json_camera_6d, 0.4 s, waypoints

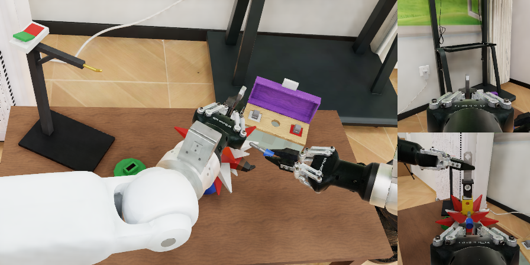R 141 43 819, -87 -24 43, 47 -67 58, 14. L 74 -62 761, 40 -54 74, 87 48 -12, 7. Camera 1130, 16 -60 -79
{"right": {"position": [0.141, 0.043, 0.819], "rotation": [-0.152, -0.704, -0.694, 0.470, -0.669, 0.576], "gripper": 0.014}, "left": {"position": [0.074, -0.062, 0.761], "rotation": [0.289, -0.689, -0.664, 0.868, 0.482, -0.123], "gripper": 0.007}}

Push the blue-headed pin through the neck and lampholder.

{"right": {"position": [0.141, 0.042, 0.819], "rotation": [-0.152, -0.704, -0.694, 0.469, -0.670, 0.576], "gripper": 0.000}, "left": {"position": [0.072, -0.055, 0.770], "rotation": [0.289, -0.690, -0.664, 0.867, 0.483, -0.124], "gripper": 0.000}}
